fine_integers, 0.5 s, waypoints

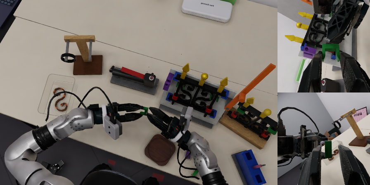R 297 3 168, 26 93 25, 83 -9 -54, 24. L 289 38 169, 46 -88 -13, -54 -16 -82, 24. Camera 75 -34 922, 34 12 -93, 32 -95 0
29748,313,16816,-13093,-4786,-10511,2410,28897,3766,16877,11749,-19818,20228,2441

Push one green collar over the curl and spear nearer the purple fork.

29527,911,16928,-13110,-4788,-10376,0,28884,3789,16833,11746,-19800,20232,1298
